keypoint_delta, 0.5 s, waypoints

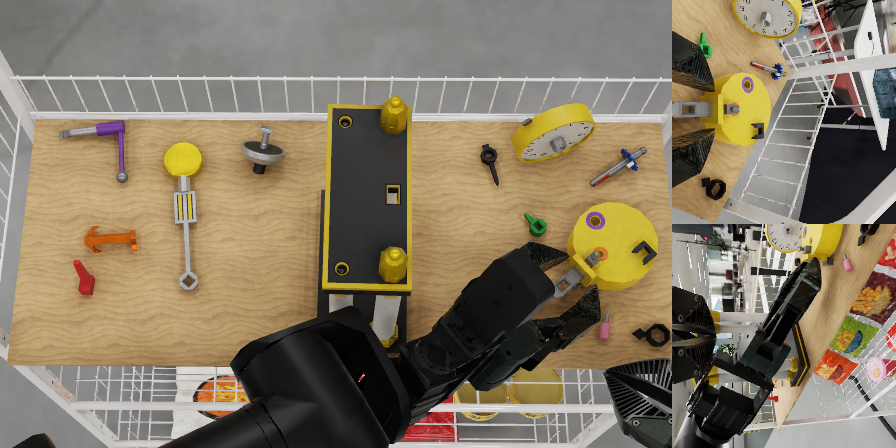R 225 837 183, -72 35 61, -65 0 -76, 0. L 228 974 315, 69 49 54, 62 0 -79, 35. Camera 1025, 0 94 35, 100 0 0

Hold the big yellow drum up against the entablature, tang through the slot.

R500500500 L503504500478503527521503472
